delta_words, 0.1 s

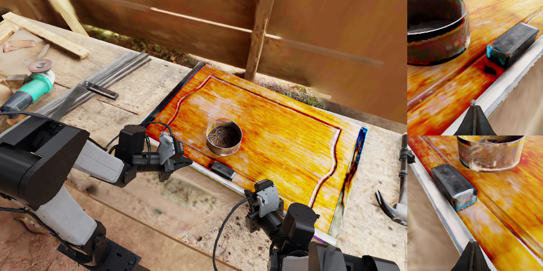R 124 643 244, -41 37 84, 90 1 44, 0. L -47 643 346, 90 39 21, 23 -1 -97, 0. Camera 691, 0 82 57, 100 0 0

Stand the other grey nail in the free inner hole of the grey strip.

R right 0 tipaway 0 close 1 L tipaway 0 close 1
